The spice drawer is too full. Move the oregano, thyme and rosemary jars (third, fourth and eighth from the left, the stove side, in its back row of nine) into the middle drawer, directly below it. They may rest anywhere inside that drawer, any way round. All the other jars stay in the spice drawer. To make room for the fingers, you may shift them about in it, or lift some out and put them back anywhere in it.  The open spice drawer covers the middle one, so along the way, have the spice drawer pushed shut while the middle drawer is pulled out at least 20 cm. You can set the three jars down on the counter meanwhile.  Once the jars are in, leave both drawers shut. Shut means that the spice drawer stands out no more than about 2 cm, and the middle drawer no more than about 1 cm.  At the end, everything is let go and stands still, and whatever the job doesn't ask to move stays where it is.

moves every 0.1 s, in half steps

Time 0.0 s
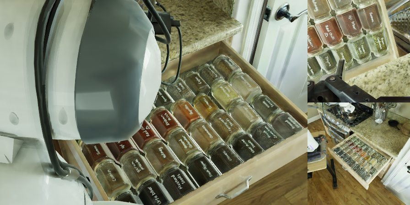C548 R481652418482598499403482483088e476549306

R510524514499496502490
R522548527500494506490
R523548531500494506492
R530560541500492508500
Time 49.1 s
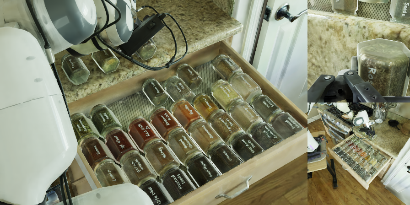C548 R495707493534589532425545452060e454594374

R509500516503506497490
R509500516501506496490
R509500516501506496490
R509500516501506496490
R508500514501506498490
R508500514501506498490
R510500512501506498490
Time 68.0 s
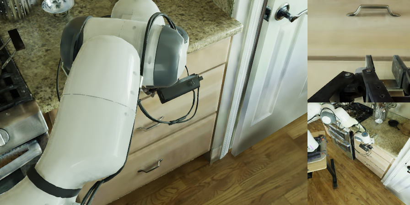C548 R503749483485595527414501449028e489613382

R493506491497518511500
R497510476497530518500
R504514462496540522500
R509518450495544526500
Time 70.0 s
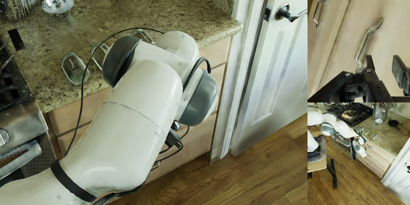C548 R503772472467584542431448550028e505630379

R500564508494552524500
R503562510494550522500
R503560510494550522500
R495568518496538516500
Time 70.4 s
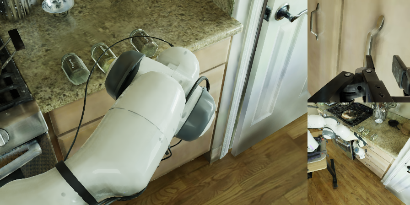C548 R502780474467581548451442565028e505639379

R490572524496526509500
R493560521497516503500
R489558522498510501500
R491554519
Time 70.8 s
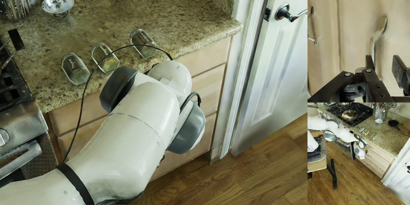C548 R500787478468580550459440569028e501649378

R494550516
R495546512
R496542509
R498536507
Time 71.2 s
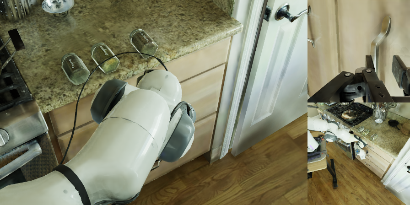C548 R498792481469580551459440569028e496656378

R499528502
R500528500e472532495
R499528498e472532495
R498528499
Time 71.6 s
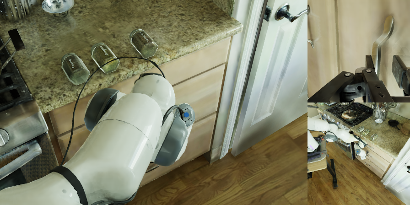C548 R498794483468580550459441569028e493660377

R496528499
R497524497
R502520493
R502514493
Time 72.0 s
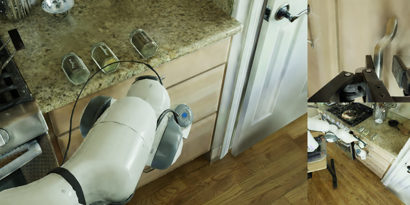C548 R497796483469581550458441569028e490664377

R500512492
R500510492
R500510492
R500510492
R500510492
R499510490
R499510490
R499510490
R499510490
R499510490
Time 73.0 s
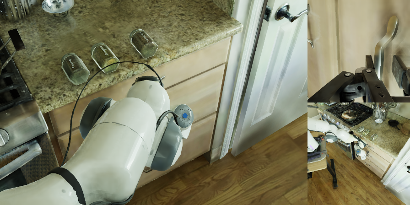C548 R498796483469580551458441569028e490664376

R499510490496500501472
R499510490496500501472
R500508492498500501475
R501504496498500501485
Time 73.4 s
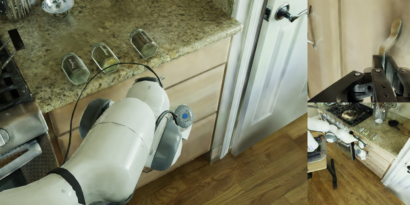C548 R498797483469581550458441569011e490665376

R499502498498500501489
R499502498498500501489
R499502498500502500489
hold
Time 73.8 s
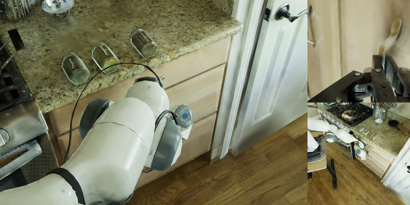C548 R498797483469581549458441570011e490665376

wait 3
R506502484
R515502471
R528502451
R539502431
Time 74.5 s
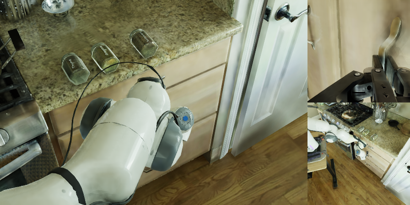C548 R498797482469580552460440569011e491664376

R553502406496498499490
R564502387493496498490
R567502384491496498490
R573502374491496496490
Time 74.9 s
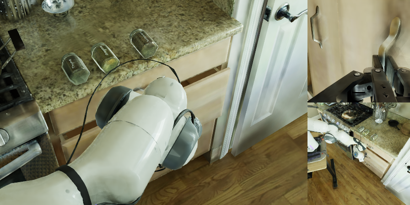C548 R503797474467578553461438568011e500658376

R576502369491498496490
R571502374490498494490e575432487
R574502371490498494490e572434484
R574502369490498494490
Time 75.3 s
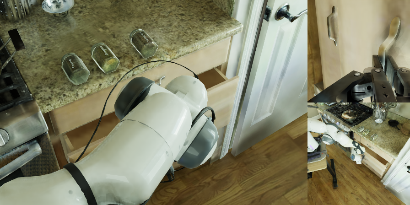C548 R510797463466578553461438568011e509652374

R570502377490496494490
R573502374490496494490
R574502369491496496490
R571502376493496496490
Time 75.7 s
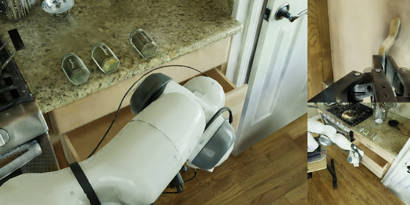C548 R516797452466579552461438568011e516647371

R572502372493496496490
R574502369493498496490e552454471
R570502377493498496490e544458473
R570502377493498496490
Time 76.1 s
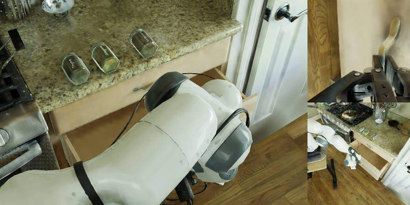C548 R523797440466579552461438568011e523643367

R571502374493496496490
R567502382493496496490
R568502379493498496490
R570502377493498496490
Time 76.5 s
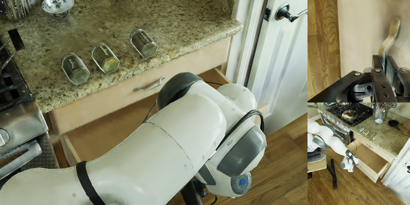C548 R530797428465579551461438568011e528640363

R565502384493498496490
R566502380493498496490
R566502380493496496490
R563502385493496496490
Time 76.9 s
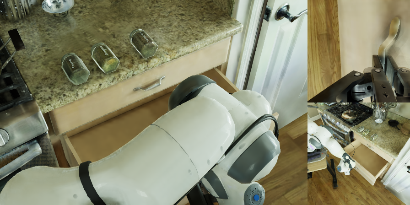C548 R537797417465579551461438568011e533638359

R551502407493496496490
R545502417493496496490
R539502425493496496490
R535502432493496496490
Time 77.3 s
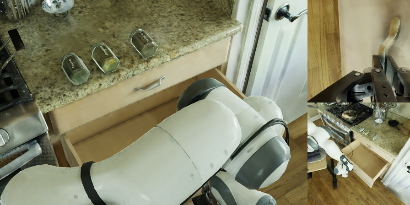C548 R542797409465579550461439569011e536636356

R532502437495496497490
R530502442495496497490
R523502454495496497490
R516502467495496497490
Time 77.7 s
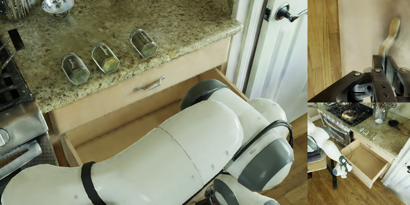C548 R544797406465579550461439569011e537636355

R508502477495496497490
R504502484495496497490
R501502489495496497490
R501502489495496497490
R503502489495496497490
R503502489495496497490
R503502489495496497490
R503502489495496497490
R503502489495496497490
R503502489495496497490
R503502489495496497490
R503502489495496497490
R503502489495496497490
R503502489495496497490
R503502489495496497490
R503502489495496497490
R511474478495496497540
R521446469495496497540
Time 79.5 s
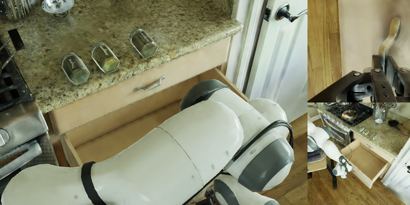C548 R545796405465579550461439569016e537635355

R525400462494488493540
R519358457493480491540
R503328458495470489540
R487358462494476493540
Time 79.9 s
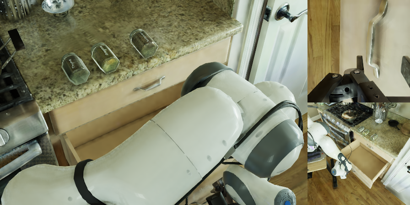C548 R552782404467582547453442567053e536622354

R474354459493470491539
R452354461490464488530
R441340467490456486521
R444372470490466488512
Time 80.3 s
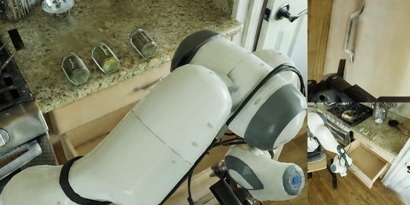C548 R550764404466584542441446559087e531605354

R426376481492464486500
R409380488489462484500
R387384498489458482500
R374384510491458482500
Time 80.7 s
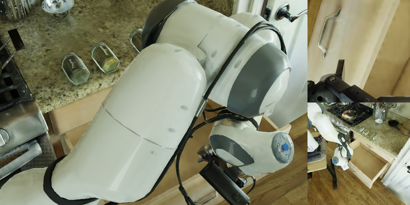C548 R540750408465587535428451549088e521590356

R366388517490458480500
R366390517490458480500
R369392516492460479500
R373394514492460479500
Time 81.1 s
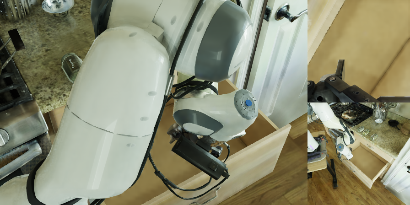C548 R520736417466591526416459535088e505579357

R377396513492460479500
R381396514494460479500
R384398516494460479500
R386398515495462476500
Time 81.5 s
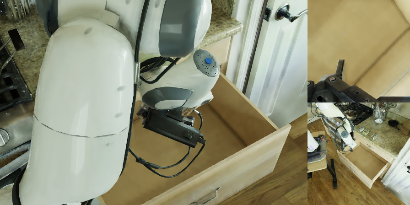C548 R501723426470594518408466518088e491570355

R390400514495462476500
R392402515495462476500
R395402517496462478500
R395404517495462481500
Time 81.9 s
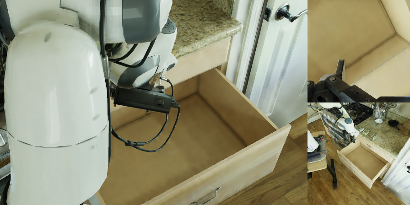C548 R483710434477597512403477500088e479564350

R395406517495462481500
R399408524495462481500
R414422528493466483500
R429436530494470485500
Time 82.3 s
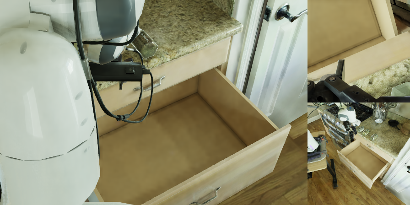C548 R465697441483598508403484483088e472560345

R445450532494472485500
R470468521494478487500
R473478528494478487500
R470486540494476485500
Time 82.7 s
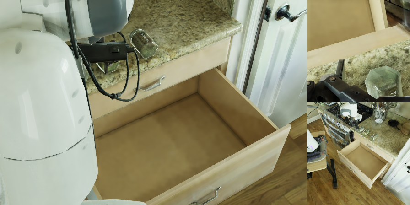C548 R456691447487599506405489473088e469561346

R461488552493474483500
R471494543494480485500
R473498551494480485500
R478502554494480485500
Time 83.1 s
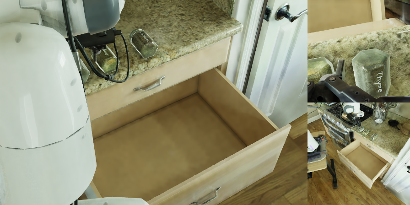C548 R449689455491600504407493463088e466564351

R481504557494480485500
R484504554494482487500
R494506537495486489500
R500506531495488489500
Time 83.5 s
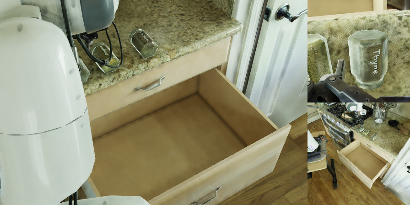C548 R444689463493600502410495457088e464569356

R503504524495488489500
R504502522497488488500
R503502520497488488500
R506504515497490488500
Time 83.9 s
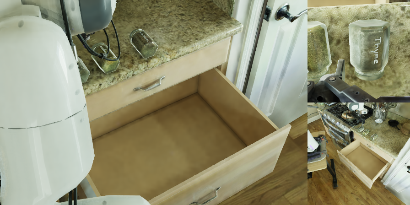C548 R441689467495600502411497454088e463572359

R508504512495490491500
R510504512495490491500
R511502511495490491500
R513502509495490491500
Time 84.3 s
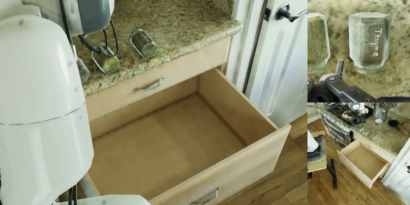C548 R440689469496600501412497452088e462574361

R515502502497492490500
R516502498497492490500
R519502495498492492500
R519502493496494493500
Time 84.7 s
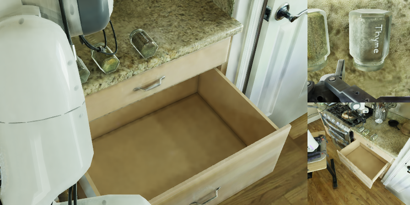C548 R439689470497600501413498451088e461575362

R521502492496494493500
R521502492496494493500
R521502492496494493500
R521502492496494493500
R521500492498494492500
R521500492498494492500
R521500492498494492500
R521500492498494492500
R521500492498494492500
R516500491496496495500
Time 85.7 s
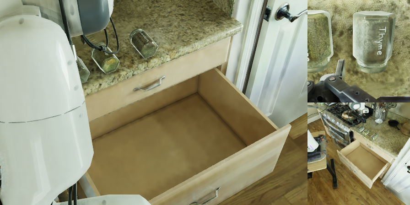C548 R441690470499600501413500450088e461575362

R510500493
R505498495
R503498497
R503498497
R503498497
R503498497
R501498498
R501498498
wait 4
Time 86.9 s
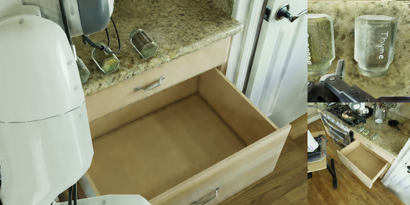C548 R442690470500600500414500450088e461575362

R503522497
R505548495500502500500
R505568495
R503578497502504499500
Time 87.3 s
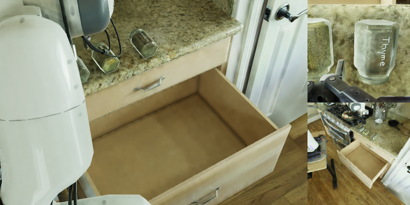C548 R442695469500600498414499450088e461576364

R502562501504504501500
R501554502504504501500
R499544502504504501500
R499540504506504500500
